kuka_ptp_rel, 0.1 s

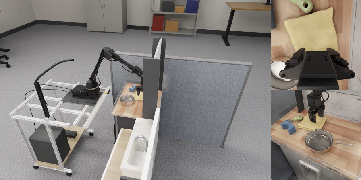R joints 7 30 8 0 57 -74, 353 55 38, 0 -1 -100, 99 -11 1, 44. Camera 586 -1053 821, -21 81 -55, 97 24 0

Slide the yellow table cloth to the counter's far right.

PTP_REL {A1 -0.10, A2 0.69, A3 -0.01, A4 -0.05, A5 -0.85, A6 -2.35}
GRIP(41.2)
